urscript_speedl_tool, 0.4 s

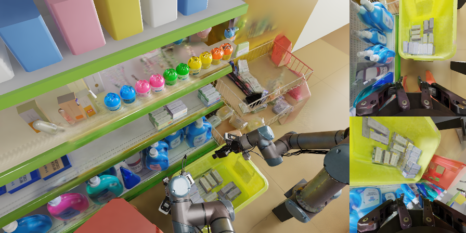R 230 1117 541, -73 69 -4, -47 -53 -71, 46. L -22 1070 317, -14 97 21, 52 25 -81, 46. Camera 1584, 0 81 58, 100 0 0

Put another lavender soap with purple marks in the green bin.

speedl(in_tool([-0.124, 0.083, -0.002, 0.01, -0.54, 0.91]), a=5) # right
rq_move(121) # right
speedl(in_tool([0.000, 0.000, 0.000, 0.00, 0.00, 0.00]), a=5) # left
rq_move(121) # left
